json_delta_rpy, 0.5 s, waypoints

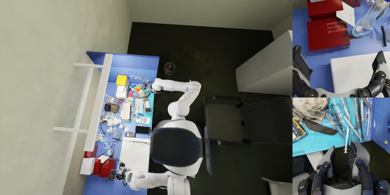R 202 -528 78, 22 -13 -97, -16 -98 10, 27. L 456 244 191, 80 -11 -59, -15 -99 -2, 121. Camera 212 -44 1329, 3 -30 -95, -100 -9 -1

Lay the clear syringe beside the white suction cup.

{"right": {"position": {"x": -16.3, "y": -12.6, "z": -22.7}, "rotation": {"roll": 2.6, "pitch": 1.5, "yaw": -2.4}, "grip": 0.10}}
